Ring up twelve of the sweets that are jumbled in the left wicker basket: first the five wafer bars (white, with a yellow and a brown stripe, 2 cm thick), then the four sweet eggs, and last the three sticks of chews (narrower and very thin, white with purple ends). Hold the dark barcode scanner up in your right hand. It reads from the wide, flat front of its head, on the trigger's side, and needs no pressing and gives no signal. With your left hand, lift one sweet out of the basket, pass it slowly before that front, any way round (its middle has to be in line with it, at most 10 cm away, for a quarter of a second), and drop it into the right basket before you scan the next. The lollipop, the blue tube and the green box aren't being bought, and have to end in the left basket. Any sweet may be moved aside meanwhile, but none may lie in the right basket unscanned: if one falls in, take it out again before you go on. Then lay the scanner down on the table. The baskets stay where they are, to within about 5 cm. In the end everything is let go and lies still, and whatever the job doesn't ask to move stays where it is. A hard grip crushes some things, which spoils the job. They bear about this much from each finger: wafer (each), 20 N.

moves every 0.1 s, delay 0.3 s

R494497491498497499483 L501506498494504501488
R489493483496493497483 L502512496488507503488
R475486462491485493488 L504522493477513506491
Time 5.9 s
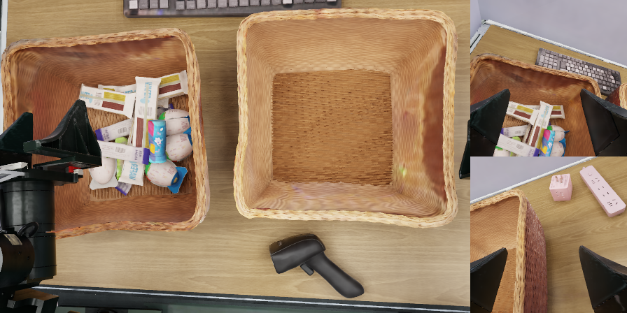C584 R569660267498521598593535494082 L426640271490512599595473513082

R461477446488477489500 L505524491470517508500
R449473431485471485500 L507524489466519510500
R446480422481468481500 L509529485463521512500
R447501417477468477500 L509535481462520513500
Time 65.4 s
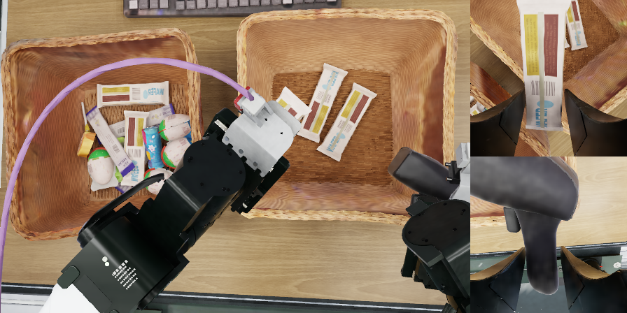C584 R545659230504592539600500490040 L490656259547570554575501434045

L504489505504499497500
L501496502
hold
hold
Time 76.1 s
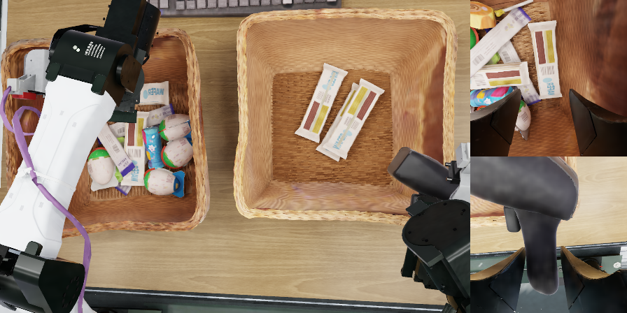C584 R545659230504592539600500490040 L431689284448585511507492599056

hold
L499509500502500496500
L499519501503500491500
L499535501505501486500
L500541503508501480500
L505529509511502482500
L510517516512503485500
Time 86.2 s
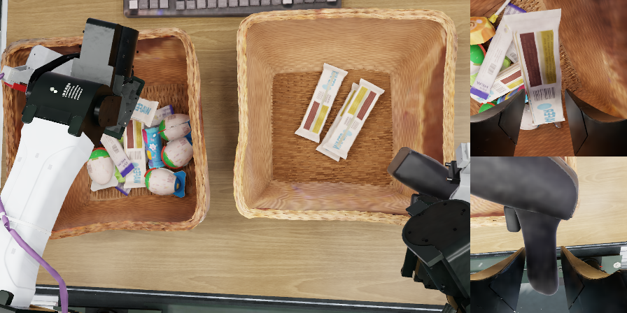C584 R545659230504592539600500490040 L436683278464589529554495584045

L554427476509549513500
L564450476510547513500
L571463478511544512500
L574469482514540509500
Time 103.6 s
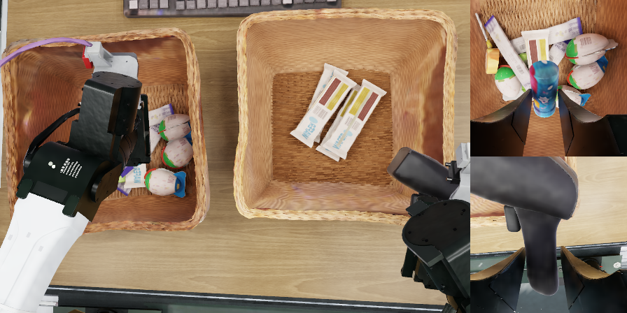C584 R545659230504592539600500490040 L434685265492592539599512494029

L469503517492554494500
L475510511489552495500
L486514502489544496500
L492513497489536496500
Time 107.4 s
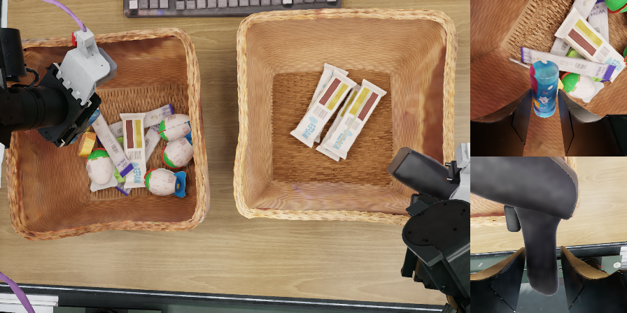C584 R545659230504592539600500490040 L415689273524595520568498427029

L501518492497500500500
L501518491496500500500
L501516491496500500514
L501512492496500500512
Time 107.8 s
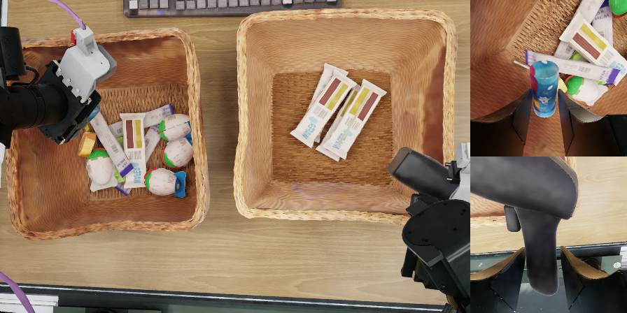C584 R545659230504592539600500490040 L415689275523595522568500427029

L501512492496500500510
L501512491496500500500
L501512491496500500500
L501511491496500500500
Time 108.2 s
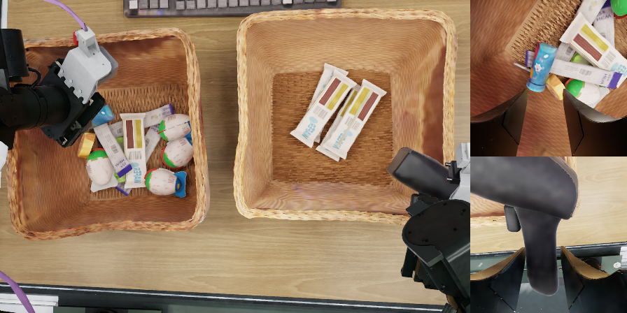C584 R545659230504592539600500490040 L415690275523595522568500427041

L500507494
L500503498
L500502499
hold
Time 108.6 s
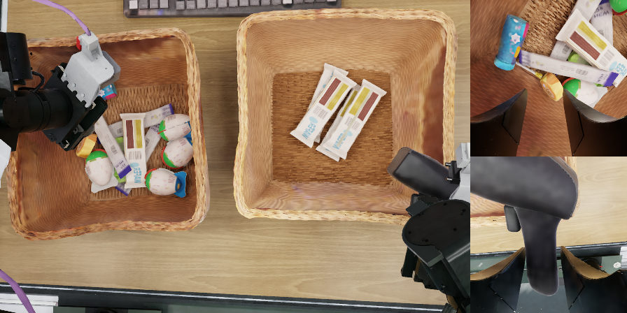C584 R545659230504592539600500490040 L415693273524595519568498427041

hold
hold
hold
hold
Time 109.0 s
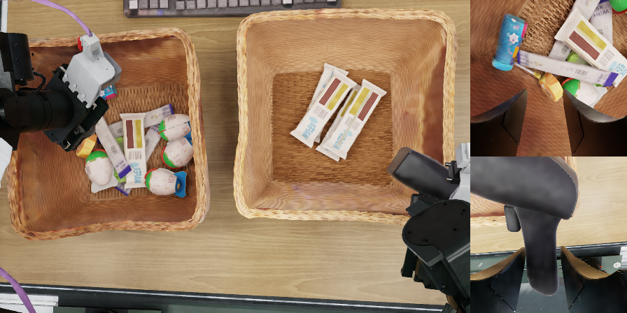C584 R545659230504592539600500490040 L415693273523595519568498427041

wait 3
L501492500
L501483500
L501477500
L501471502
L508474504504493501516
L515481502506487501516
L526486500511474501512
L537485501518464502500
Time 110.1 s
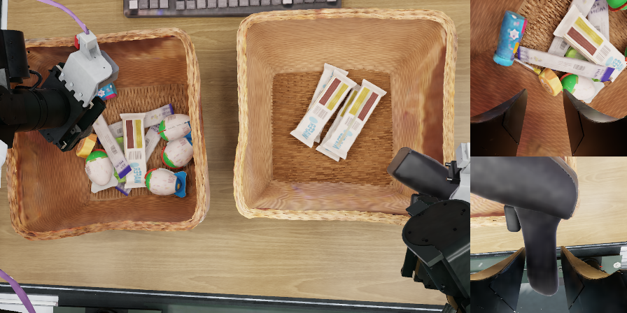C584 R545659230504592539600500490040 L415689272522596518570497428050

L541482505523456504500
L540480514527451505500
L532481519526452505500
L524484519523455505500
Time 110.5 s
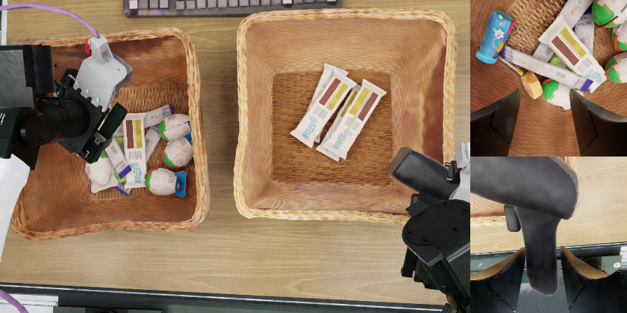C584 R545659230504592539600500490040 L425690267514595527583504444056

L513485517519463504500
L506485515517470503500
L499488513513479502500
L497490511510486501500
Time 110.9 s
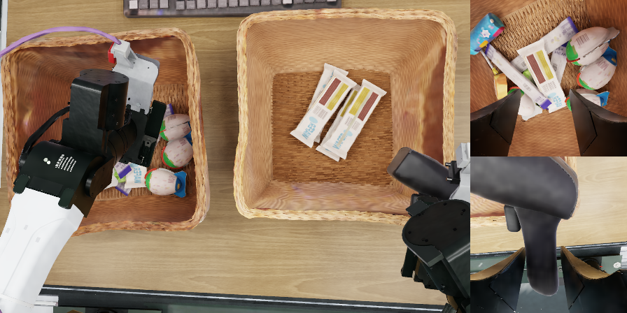C584 R545659230504592539600500490040 L438688268495590544596517477056

L496491510508491501500
L498492509506494500500
L499492508506496500500
L499493508505497500500
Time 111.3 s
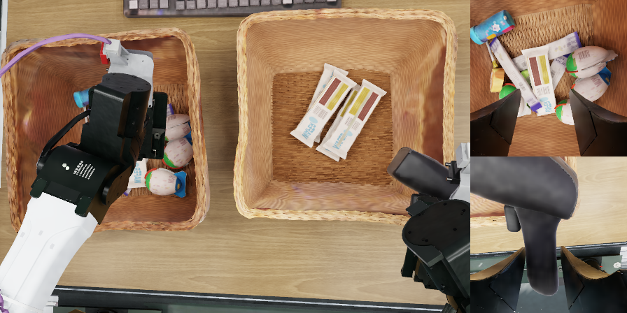C584 R545659230504592539600500490040 L438687269486587548598519493056

L499493507505497500500
L500494505504498500500
L500495504
L501496502
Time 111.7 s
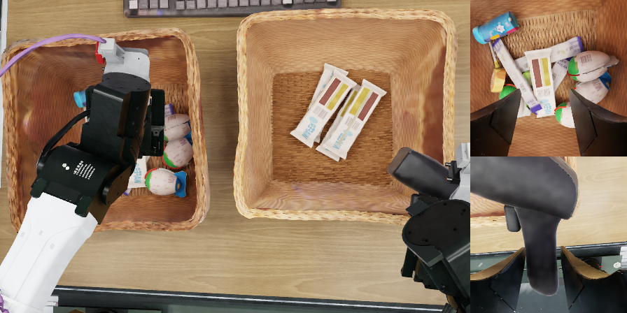C584 R545659230504592539600500490040 L437687270485585550598520496056

L501496501
L501497500
L501497500
L500497500
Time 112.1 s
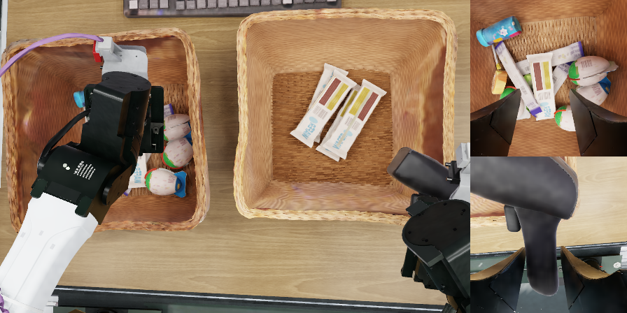C584 R545659230504592539600500490040 L437686271484584552598520498056

L500497500
L500497500
L500497500
L500497500
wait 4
L497510500497499502500
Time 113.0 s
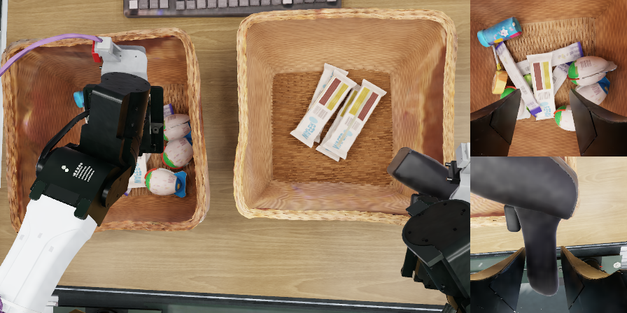C584 R545659230504592539600500490040 L437686271484584552598520498056

L495519500495498504500
L490535500492496506500
L486550500490494508500
L486550500491494507500
L487545498493495506500
L488530497496496504500
L490519499498496503500
L491515498498497502500
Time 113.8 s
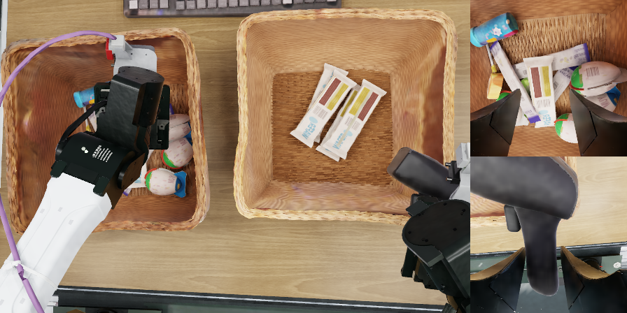C584 R545659230504592539600500490040 L436697272478586545597526499056

L491515497497497502500
L491516495497497502500
L492516495496497502500
L493515494496498502500
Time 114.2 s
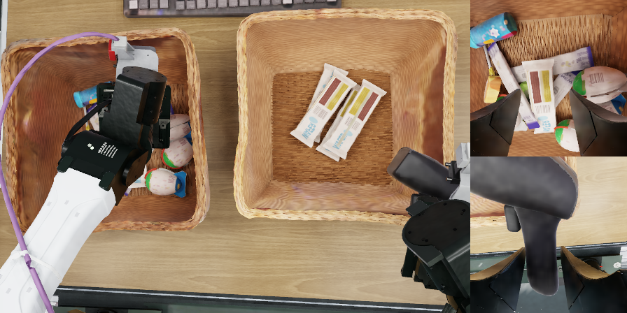C584 R545659230504592539600500490040 L435697273477586546597526500056

L496510496497499502500
L498505497
hold
hold
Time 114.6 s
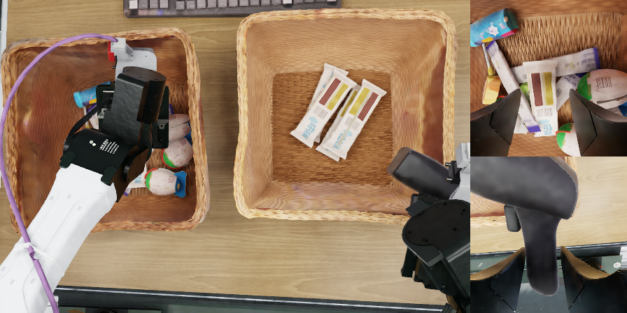C584 R545659230504592539600500490040 L433701271475587543596528501056

hold
hold
hold
L499501499
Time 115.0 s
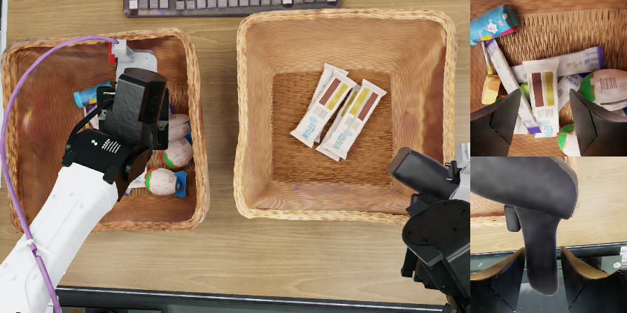C584 R545659230504592539600500490040 L433701271474587543596528501056

L498504498500500499500
L497505498
L496505499501500498500
L496505501
L498505502
L500504503
L501504504501502498500
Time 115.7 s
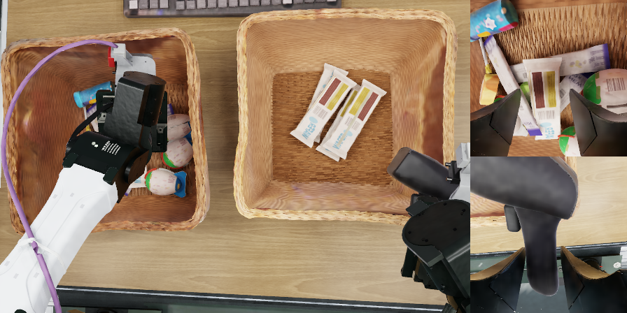C584 R545659230504592539600500490040 L431705270473587542596529502056

L501506503501502498500
L500507502
L500509501499502498500
L500510501499502498500
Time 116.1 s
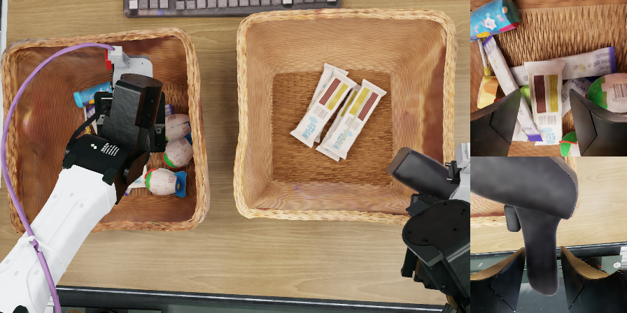C584 R545659230504592539600500490040 L431706270473586543596528504056

L501510502499503498500
L502509501499503498500
L503506501498503498500
L503503502499503498495
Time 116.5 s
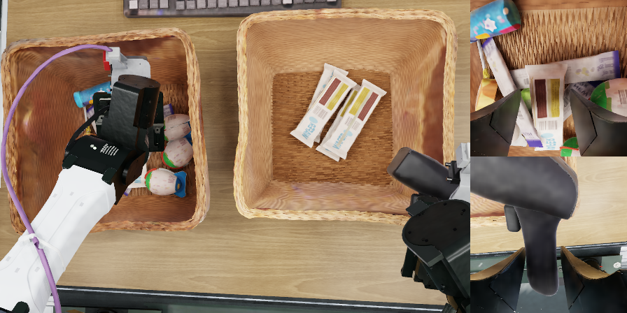C584 R545659230504592539600500490040 L430708270473586543596528505056

L503502501499503498495
L503502501499503498495
L503502501499503498491
L502502500499503499495
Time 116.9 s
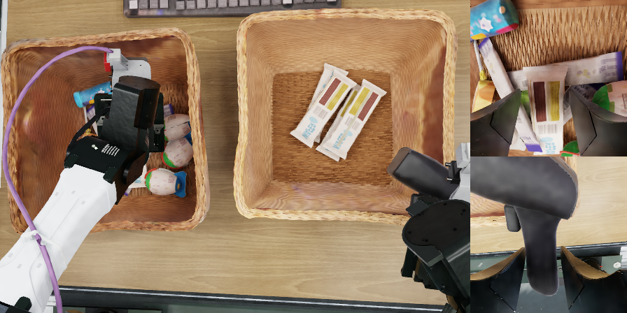C584 R545659230504592539600500490040 L430709270473586543596527504052

L502501500499502499491
L501501500499501500491
L500501500499500500495
L500501500499500500495
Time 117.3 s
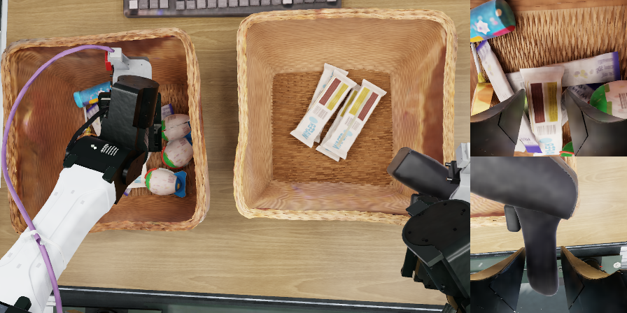C584 R545659230504592539600500490040 L430709271475587544596526502046

L500501500499500500495
L500501500499500500506
hold
hold
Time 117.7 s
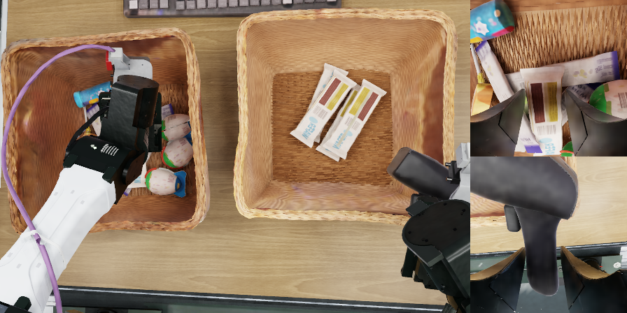C584 R545659230504592539600500490040 L430709271476587544596526502045

L502494500
L504487500
L506475500503501499500
L508463501506503499500
L507450507520507497500
L506437513533512495500
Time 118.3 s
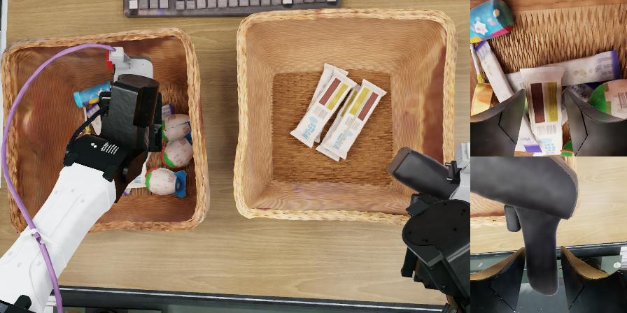C584 R545659230504592539600500490040 L430709270476588542596526501045

L504436516541514493500
L503443519542515493500
L504455524536512494500
L503464524530509495500
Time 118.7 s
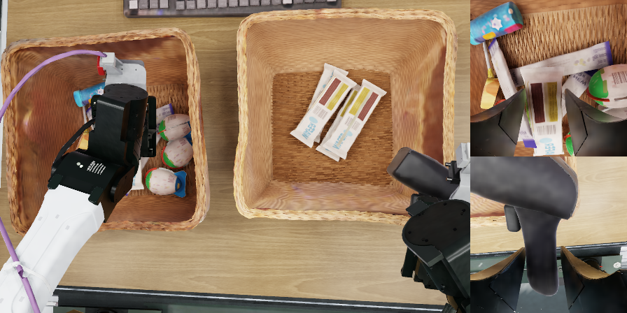C584 R545659230504592539600500490040 L431697269485577562598521497045

L504470521522506496500
L505473516517504497500
L504474513513502498500
L503477510511501498500
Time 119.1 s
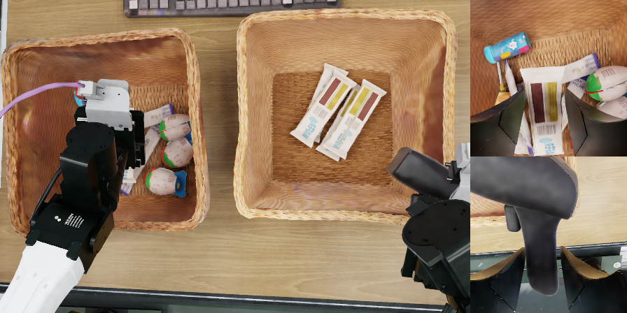C584 R545659230504592539600500490040 L430693272494565576598518493045

L502480507509500498500
L502481506509500498500
L502483505508500498500
L501489503505500499500
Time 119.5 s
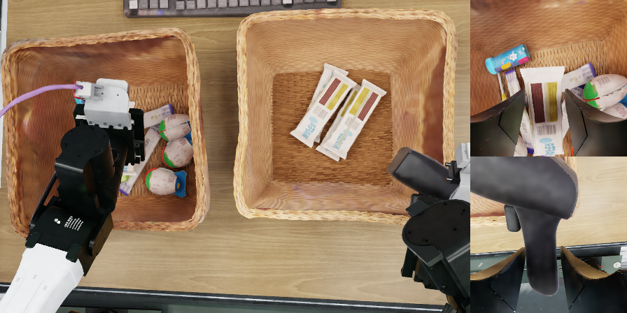C584 R545659230504592539600500490040 L431691274496561579598517492045

L501496502
hold
L500503499
L500503499
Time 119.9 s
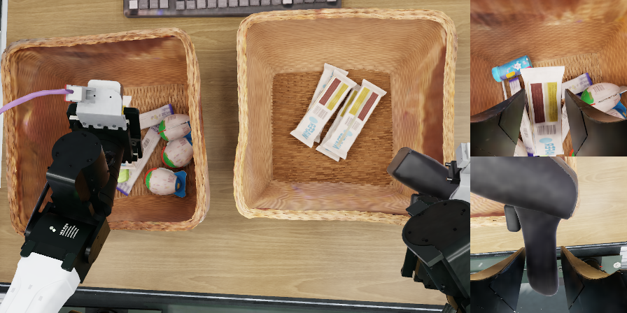C584 R545659230504592539600500490040 L432686276497555583598516493045

L500503499
L500503499
L500503499
L500503499
L500503499
L500503499
L500503499
L500502499
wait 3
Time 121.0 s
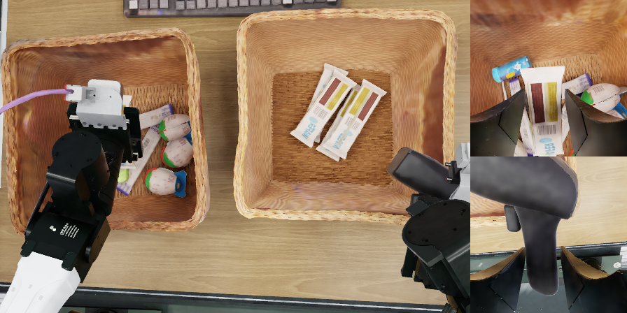C584 R545659230504592539600500490040 L432686276497556583598516493045

L505492499499501500500
L510483499499503499500
L524460499499506498500
L536436501500509497500
L550417501501512495500
L554414496500512494500
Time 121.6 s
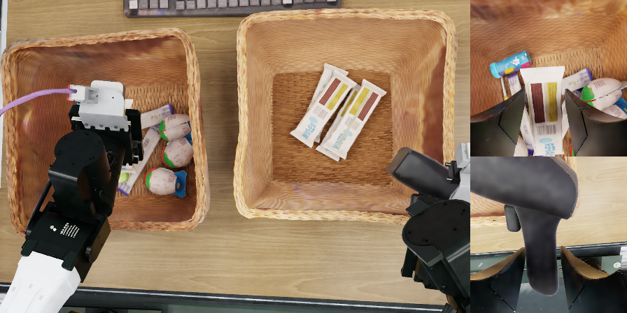C584 R545659230504592539600500490040 L434684275499560580598517489045

L559426489497512495500
L562440484493512496500
L569458483491512497500
L572470484490510498500
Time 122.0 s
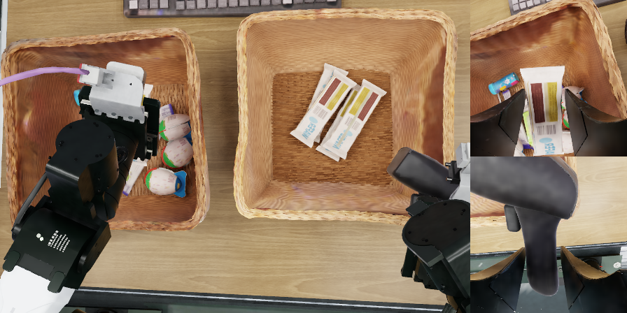C584 R545659230504592539600500490040 L453657276514555582596513474045

L574480484492508497500
L576482486494506497500
L577484488497505495500
L578483491499504494500
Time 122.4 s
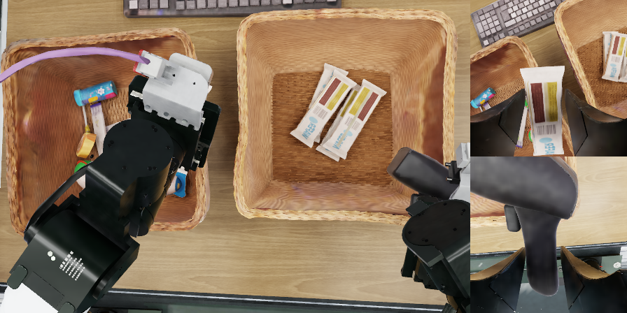C584 R545659230504592539600500490040 L479646272528560575590509458045

L576486493499503494500
L574487495500502494500
L561492499500501494500
L548499502500501495500
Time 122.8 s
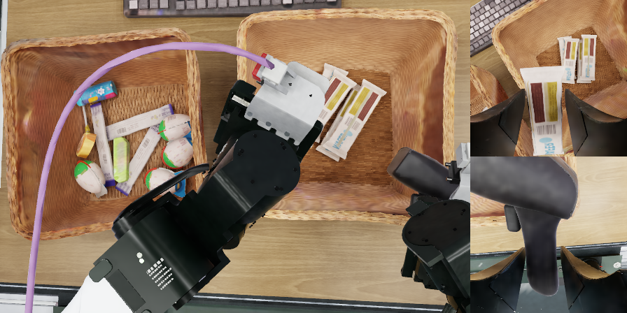C584 R545659230504592539600500490040 L503644268536561570586506450045

L526504506499499497500
L513503510500498497500
L505502511501497497500
L502500511501497496500
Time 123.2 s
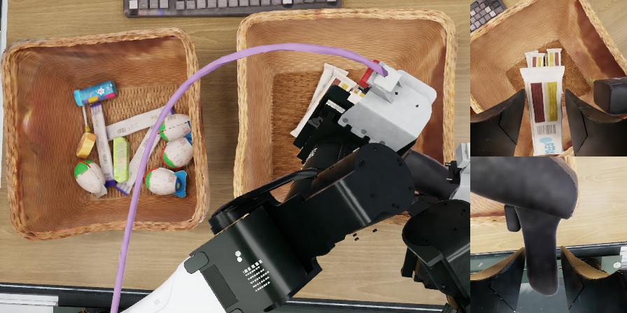C584 R545659230504592539600500490040 L523647267542561567584503445045

L503501514502497495500
L504505516502497495500
L505509516501497496500
L506512516501498497500
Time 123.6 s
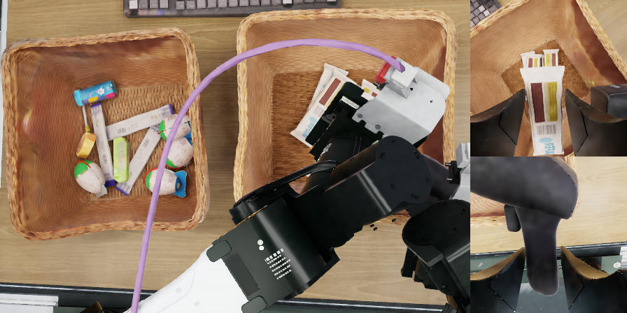C584 R545659230504592539600500490040 L524649269541561567584503446045

L507512516501498497500
L507512516501498496500
L510523522500499497500
L513535527499499497500
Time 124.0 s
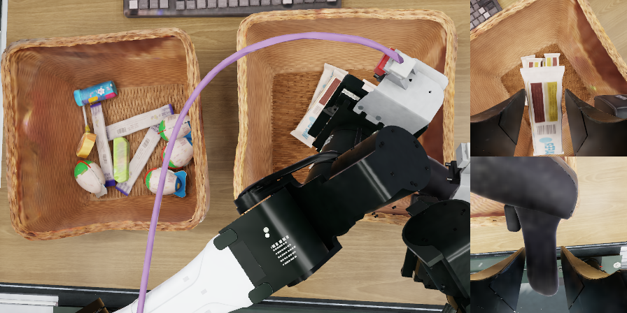C584 R545659230504592539600500490040 L525653271540561568584503447045

L513556529496499499500
L511572527493499501500
L507571520493500502500
L506561515493500500500
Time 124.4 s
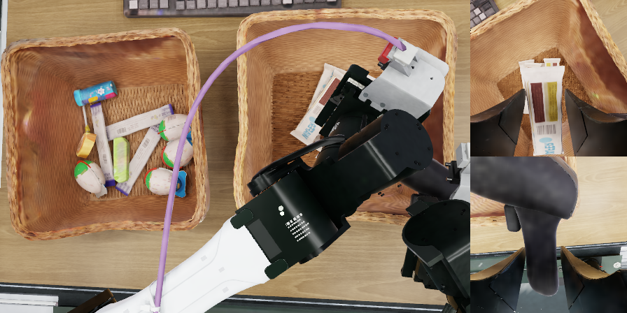C584 R545659230504592539600500490040 L528662276540562567585503448045

L505539511496500498500
L506521510498500496500
L506506509500499495517
L505500508501499495517
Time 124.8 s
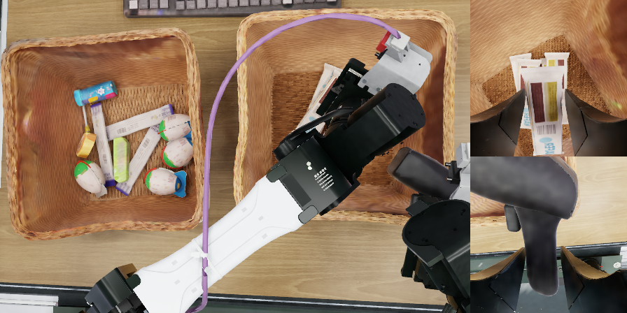C584 R545659230504592539600500490040 L528687280534572560585504447045

L503499507501499496514
L502499506500499496500
L501500505500499497500
L500501505
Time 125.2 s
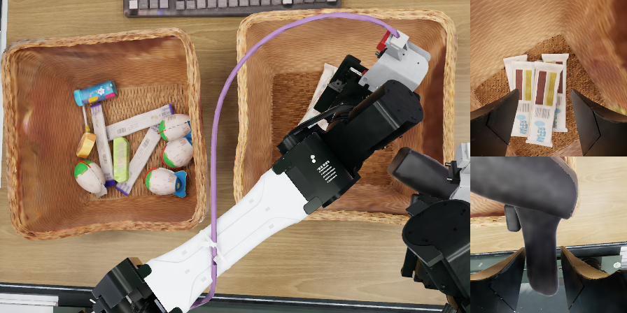C584 R545659230504592539600500490040 L529687280536571561585503447061

L500501505
L499502503
L500503501
L500503499
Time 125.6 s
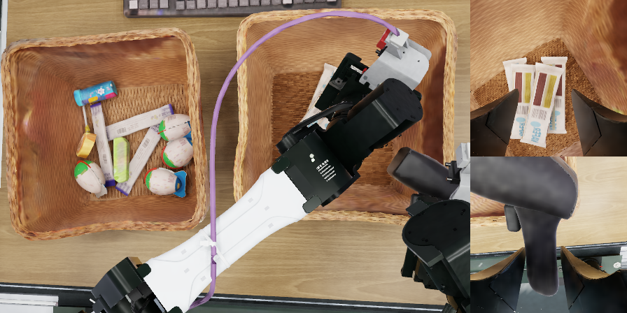C584 R545659230504592539600500490040 L530687282537570561585502447061

L500502498
hold
hold
hold
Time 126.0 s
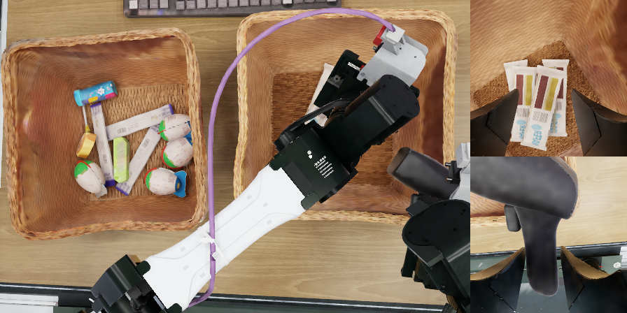C584 R545659230504592539600500490040 L529687282537570561585501448061

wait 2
L494492497500502500500
L487486494499504500500
L470471487498510500500
L456447484499514498500
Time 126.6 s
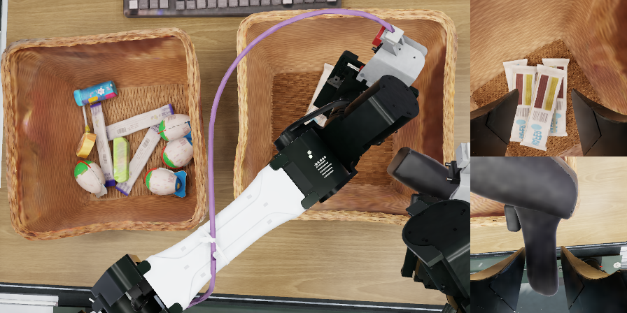C584 R545659230504592539600500490040 L529688282537570561585501448061

L443422482501519496500
L439410480502521495500
L435419474500524496505
L432439466497527499505
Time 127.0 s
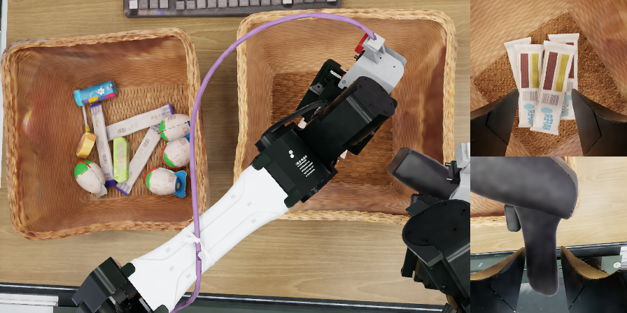C584 R545659230504592539600500490040 L515682278541574552580498440061

L426466459493529502500
L422482456490530504500
L421494453489530503500
L422499452490531501500
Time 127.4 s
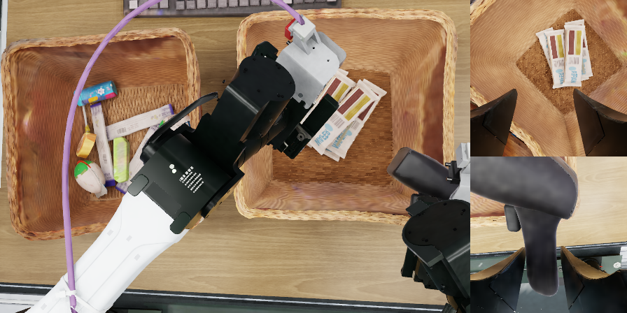C584 R545659230504592539600500490040 L493662275554572544568495427065

L426513449490531500500
L431522449490531498500
L443535451492530498500
L452543453493529497500
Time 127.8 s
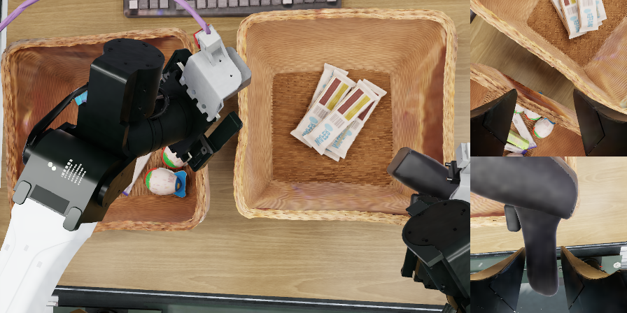C584 R545659230504592539600500490040 L469662269557577529555490417065

L466541458495526496500
L475533465498523495500
L486521475500519494500
L493515480499515494500
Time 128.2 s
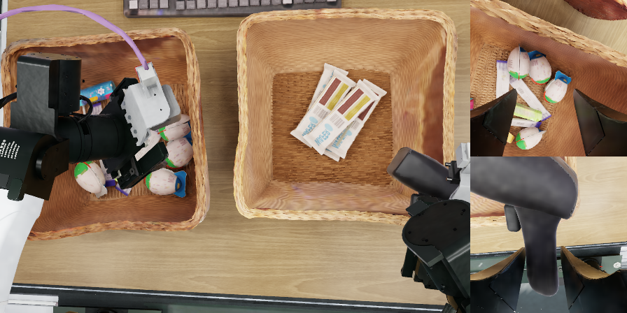C584 R545659230504592539600500490040 L447679258560580508536482408065

L500507485498511494500
L504502486497507494500
L506499487496505495500
L506497486496503495500
